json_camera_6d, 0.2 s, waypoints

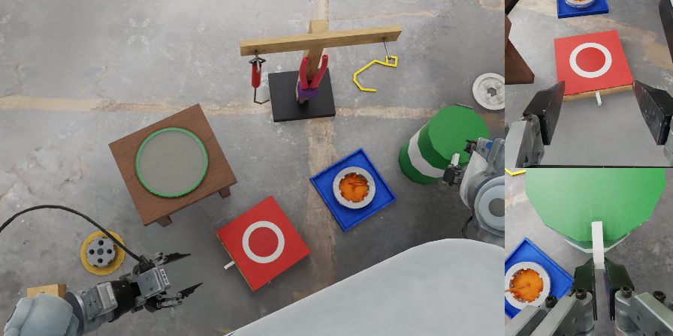R 411 4 1001, 11 -18 98, 96 26 -6, 8. L -118 201 958, 70 -15 70, 40 89 -22, 59. Camera 1200, 0 -24 -97
{"right": {"position": [0.411, 0.004, 1.001], "rotation": [0.247, -0.948, -0.199, 0.962, 0.264, -0.063], "gripper": 0.008}, "left": {"position": [-0.118, 0.201, 0.958], "rotation": [0.586, -0.433, -0.685, 0.403, 0.889, -0.218], "gripper": 0.059}}

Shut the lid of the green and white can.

{"right": {"position": [0.413, 0.002, 1.002], "rotation": [0.247, -0.949, -0.198, 0.962, 0.264, -0.063], "gripper": 0.030}, "left": {"position": [-0.118, 0.201, 0.958], "rotation": [0.585, -0.433, -0.686, 0.403, 0.889, -0.218], "gripper": 0.060}}
